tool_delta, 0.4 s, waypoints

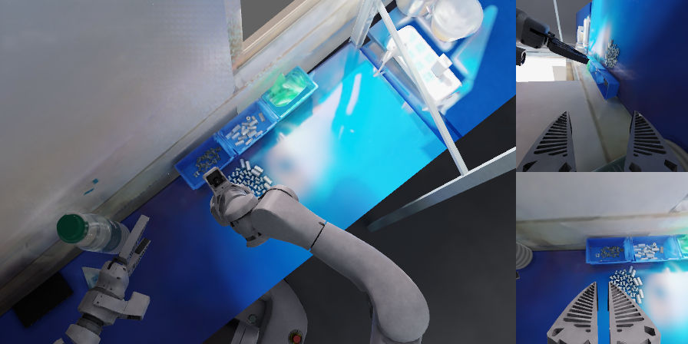R -92 1243 219, -23 92 31, 79 -1 61, 20. L -282 1243 125, 35 37 86, -16 93 -33, 119. Camera 1393, 0 98 22, 100 0 0

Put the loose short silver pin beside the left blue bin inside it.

done
